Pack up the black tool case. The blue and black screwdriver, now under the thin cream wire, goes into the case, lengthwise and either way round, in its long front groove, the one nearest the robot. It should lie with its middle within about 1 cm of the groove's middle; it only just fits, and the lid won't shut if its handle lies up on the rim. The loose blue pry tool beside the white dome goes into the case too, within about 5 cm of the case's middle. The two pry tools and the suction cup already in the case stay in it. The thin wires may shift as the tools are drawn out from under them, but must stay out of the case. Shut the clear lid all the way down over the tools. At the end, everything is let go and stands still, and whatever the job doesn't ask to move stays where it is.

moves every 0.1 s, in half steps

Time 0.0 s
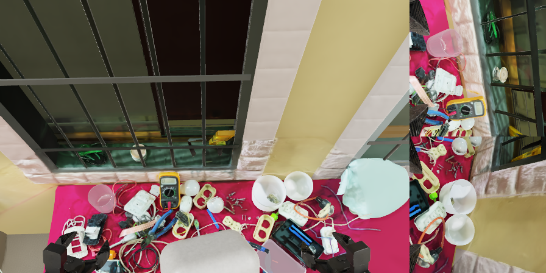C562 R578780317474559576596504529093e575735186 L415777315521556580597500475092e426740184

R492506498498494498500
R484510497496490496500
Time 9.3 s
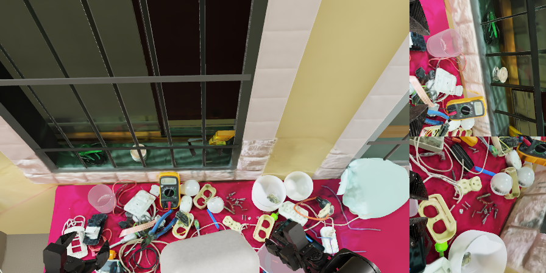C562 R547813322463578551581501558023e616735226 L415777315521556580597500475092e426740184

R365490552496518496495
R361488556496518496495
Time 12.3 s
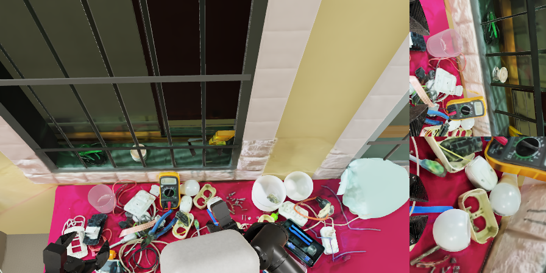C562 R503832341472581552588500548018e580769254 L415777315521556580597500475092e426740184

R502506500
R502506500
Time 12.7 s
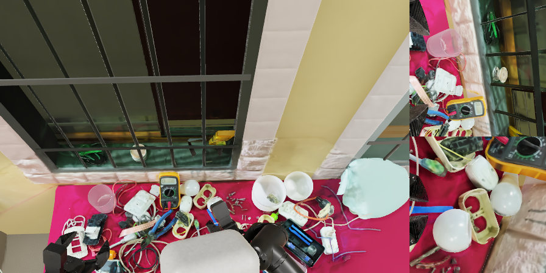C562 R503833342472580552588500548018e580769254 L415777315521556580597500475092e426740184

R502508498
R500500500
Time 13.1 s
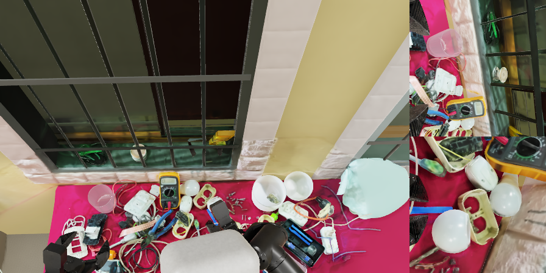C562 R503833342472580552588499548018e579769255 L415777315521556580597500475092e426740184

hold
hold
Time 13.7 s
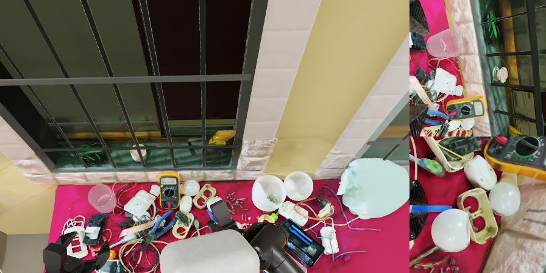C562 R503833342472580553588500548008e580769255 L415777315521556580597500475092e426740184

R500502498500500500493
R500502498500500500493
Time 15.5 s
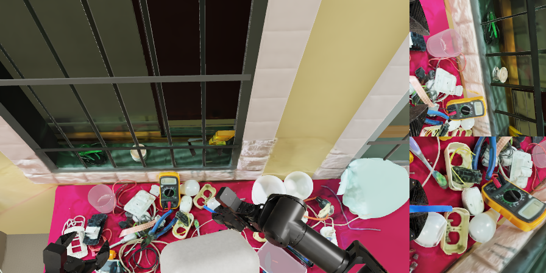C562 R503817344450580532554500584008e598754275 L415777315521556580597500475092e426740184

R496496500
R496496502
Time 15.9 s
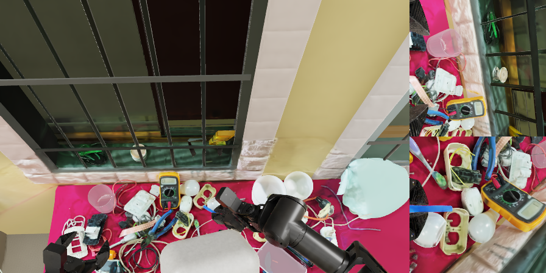C562 R503817343450580532554500584008e598754275 L415777315521556580597500475092e426740184

hold
hold
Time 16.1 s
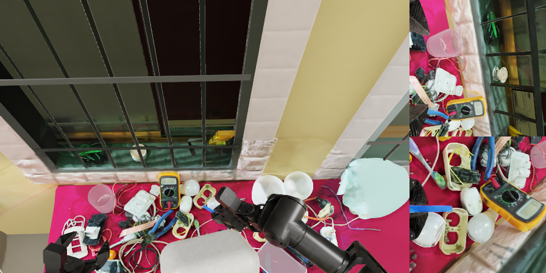C562 R503817344449580532553499584008e598754275 L415777315521556580597500475092e426740184

hold
hold
R498498504502500506493
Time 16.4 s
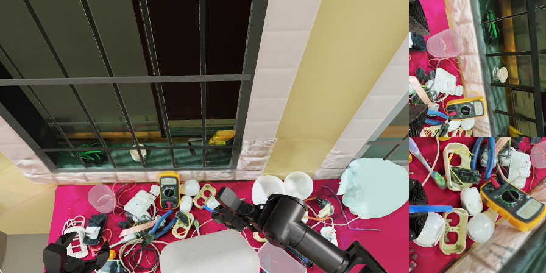C562 R503816344448579533553500585008e598754274 L415777315521556580597500475092e426740184

R496496506507500510493
R497500512513502521493
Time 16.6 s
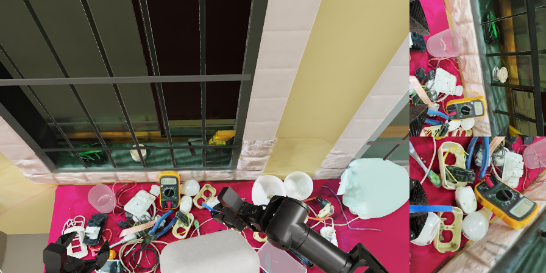C562 R501814346444574536553499585008e600754272 L415777315521556580597500475092e426740184

R493500516520500533493
R503510512520500533493
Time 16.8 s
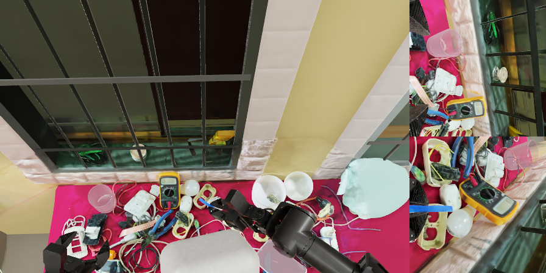C562 R500813348436565541553499585008e603753268 L415777315521556580597500475092e426740184

R503512512518502531493
R500512508511502523493
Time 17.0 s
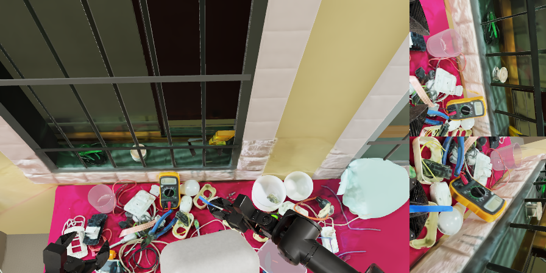C562 R499812350429553546553499585008e605753262 L415777315521556580597500475092e426740184

R504514504507502514493
R500506502504500508493
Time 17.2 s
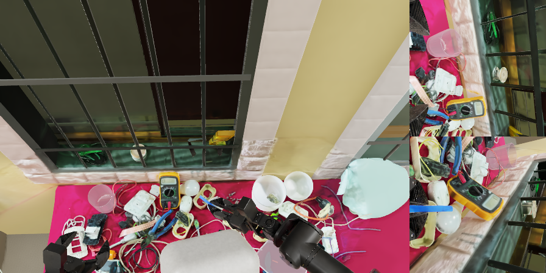C562 R499813350426548548554499584008e604754260 L415777315521556580597500475092e426740184

R502506500
R500504502
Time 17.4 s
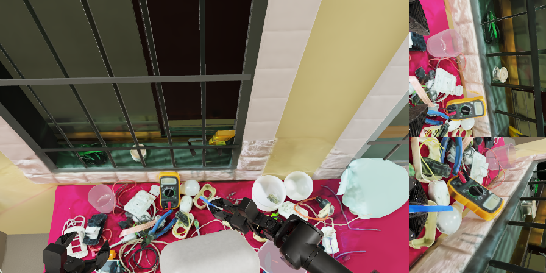C562 R499814350426547548553499585008e604754260 L415777315521556580597500475092e426740184

hold
hold
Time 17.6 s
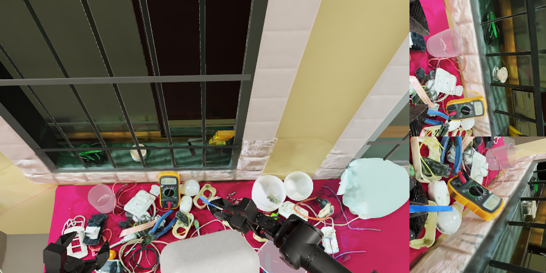C562 R499814350426547548554499584008e604754260 L415777315521556580597500475092e426740184

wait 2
R516496495496502496493
R531492488494504492493
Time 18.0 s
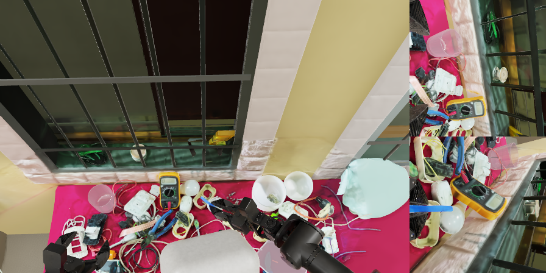C562 R500814350426549547554500584008e605754260 L415777315521556580597500475092e426740184

R565478478491508486493
R590472467487510483493
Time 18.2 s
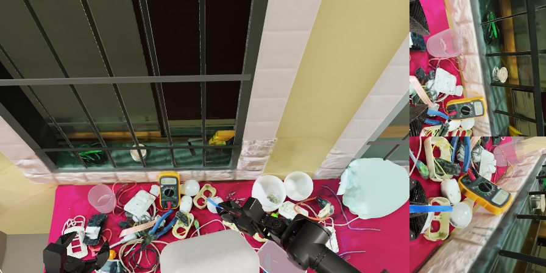C562 R509812347432555547557501582008e611748258 L415777315521556580597500475092e426740184

R608472464485510481493
R614476461485508481493
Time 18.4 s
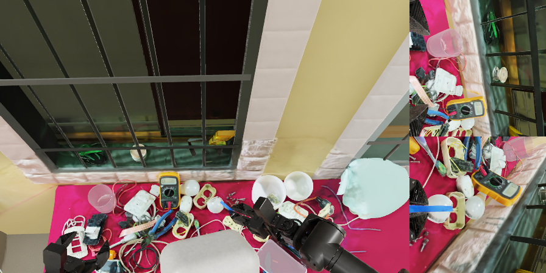C562 R520810343437562546560502580008e618739256 L415777315521556580597500475092e426740184

R618490459489506483493
R620500457491506485493e552394473
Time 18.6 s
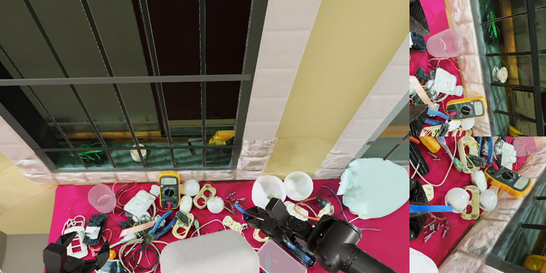C562 R532808340442567546562501578008e624728255 L415777315521556580597500475092e426740184

R619510451487506485493e545378487
R617510451487506487493
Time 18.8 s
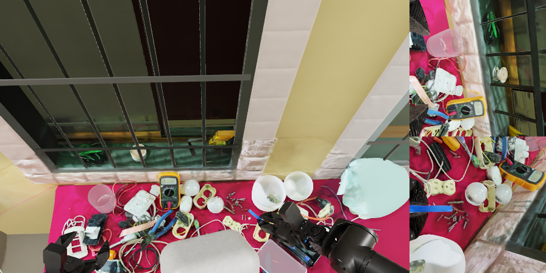C562 R544808336445571545564501577008e628714255 L415777315521556580597500475092e426740184

R621512453489506485493
R627520446487506481493
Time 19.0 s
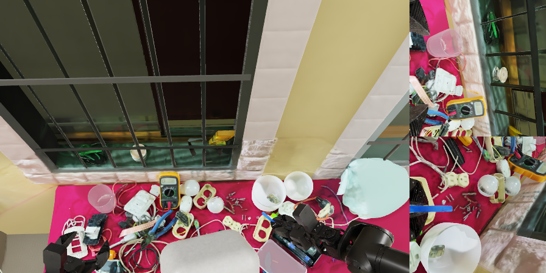C562 R555808332449574544566500575008e630696263 L415777315521556580597500475092e426740184

R621536445485504481493
R611540451485506485493
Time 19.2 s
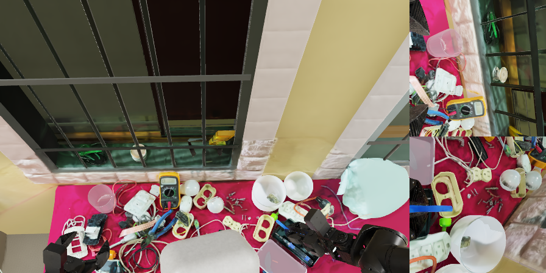C562 R566812327455579541567500574008e628687268 L415777315521556580597500475092e426740184

R567550474492504492493
R527562490
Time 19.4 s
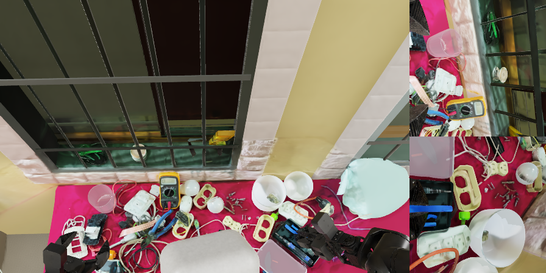C562 R572817325457581539568500574008e628688267 L415777315521556580597500475092e426740184

R504554496
R500538500
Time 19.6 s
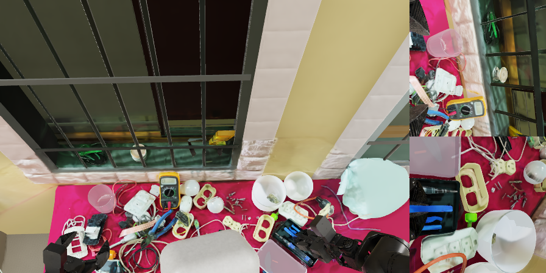C562 R573821324457581539568500574008e630694264 L415777315521556580597500475092e426740184

R500522502
R500514500
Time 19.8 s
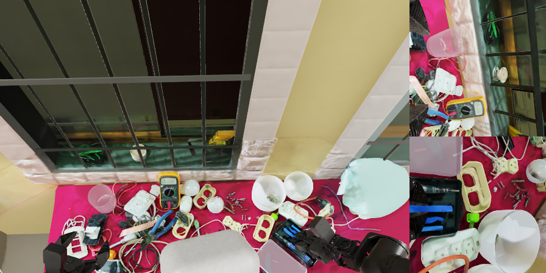C562 R573824325457581539568500573008e630698261 L415777315521556580597500475092e426740184

R500506502500500500514
R500502500500500500511
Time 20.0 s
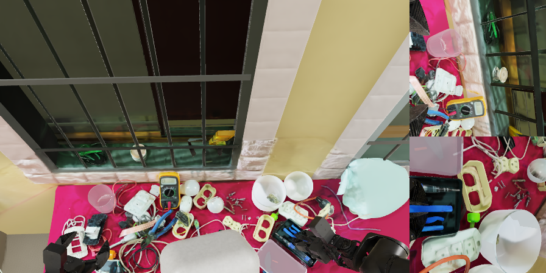C562 R573825325457581539568500573009e630699261 L415777315521556580597500475092e426740184

R500500500500500500509
hold
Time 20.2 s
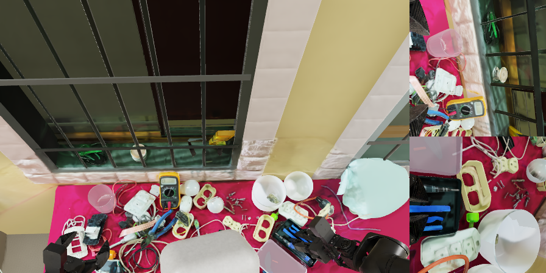C562 R572825325457581540568500573017e630699261 L415777315521556580597500475092e426740184

hold
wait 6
R500486500
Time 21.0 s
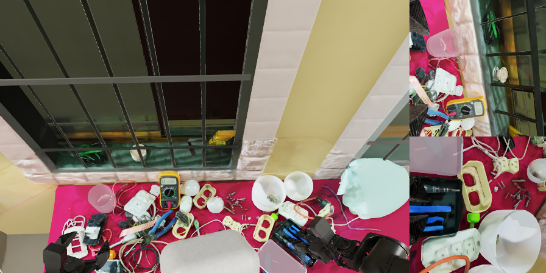C562 R573824325457581539568500573018e630698261 L415777315521556580597500475092e426740184

R500474500
R495452490504500496500
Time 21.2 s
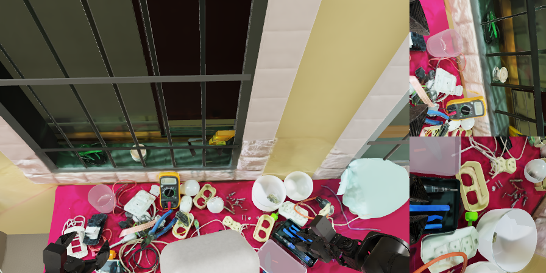C562 R573821325458581540568499573018e629693265 L415777315521556580597500475092e426740184

R493436478506500494500
R485456449515500477506
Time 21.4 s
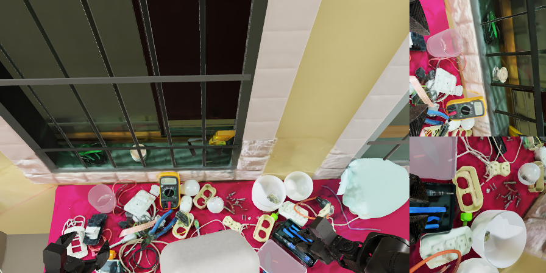C562 R573815323463581544568492572018e627685269 L415777315521556580597500475092e426740184

R482484429526504462506
R462494406526504462509
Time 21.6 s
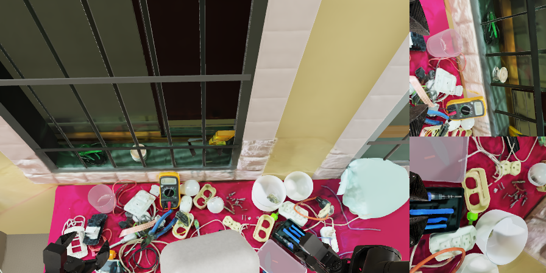C562 R573814318473581552567478570022e627683270 L415777315521556580597500475092e426740184

R462498406526504462507
R458498406526504462509
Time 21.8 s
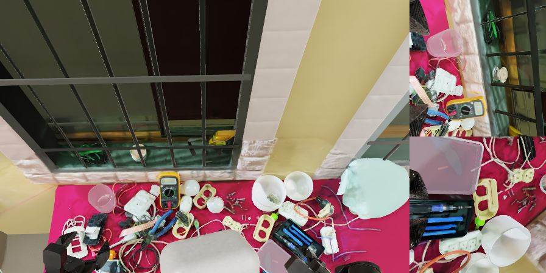C562 R571814307491578562561455565027e629695263 L415777315521556580597500475092e426740184

R457496410528504464507
R459498416528506464509
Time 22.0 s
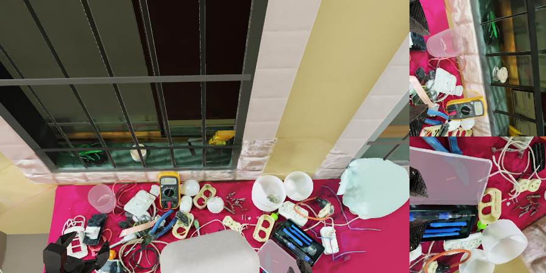C562 R568813301499572569555443561031e630707253 L415777315521556580597500475092e426740184

R465506416528508464506
R463522414515506483500
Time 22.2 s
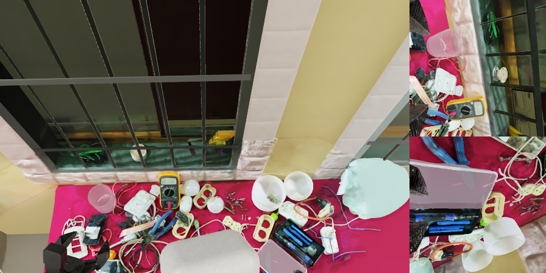C562 R565814291512562577547428551036e624725232 L415777315521556580597500475092e426740184

R467540414
R483532443
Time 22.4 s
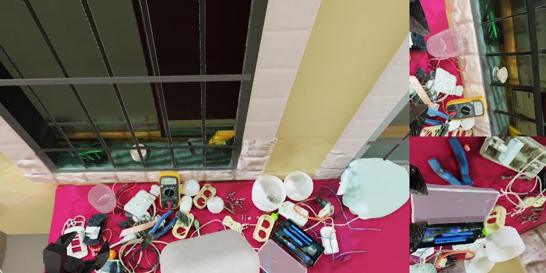C562 R562818284512562577546428551036e620729226 L415777315521556580597500475092e426740184

R488524463e484512471
R493510486e489506481
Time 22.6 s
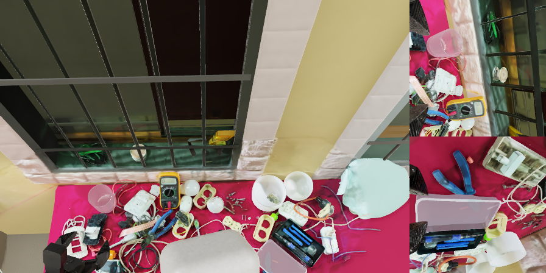C562 R561819281512562577546428551036e619730224 L415777315521556580597500475092e426740184

R498504492
hold
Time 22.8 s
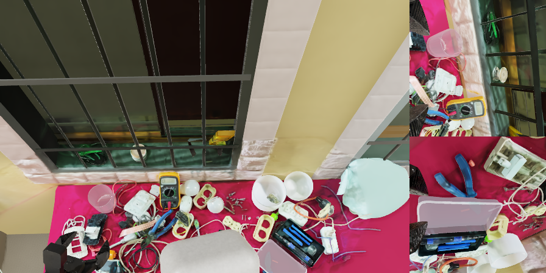C562 R561820280512563577546428551036e619730223 L415777315521556580597500475092e426740184

hold
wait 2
R504518508
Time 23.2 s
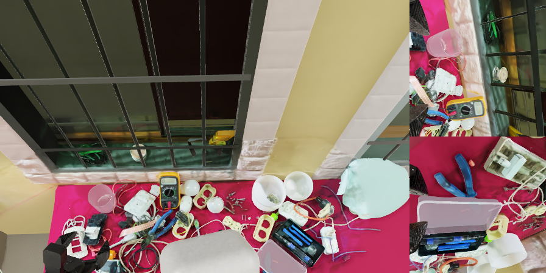C562 R561820281512563577547428551036e619730223 L415777315521556580597500475092e426740184

R511536513
R519540519
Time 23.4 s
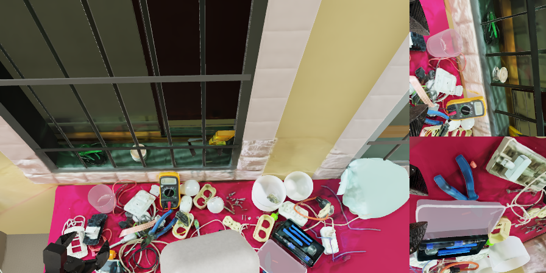C562 R562824282512563577547428551036e618731224 L415777315521556580597500475092e426740184

R521536521
R521524521
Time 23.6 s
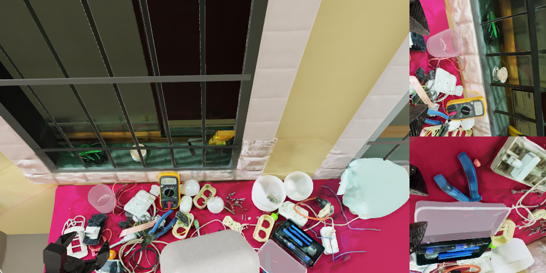C562 R564827284512563577547428551036e619732225 L415777315521556580597500475092e426740184

R521514521
R511498513
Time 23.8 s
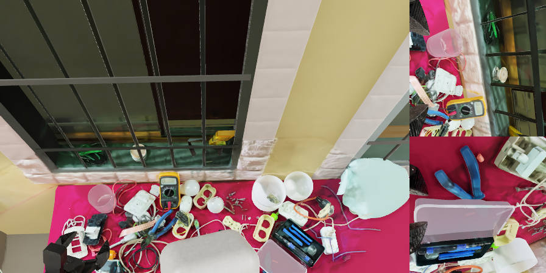C562 R566828286512563577547428551036e619731226 L415777315521556580597500475092e426740184

R504488504
R498478498
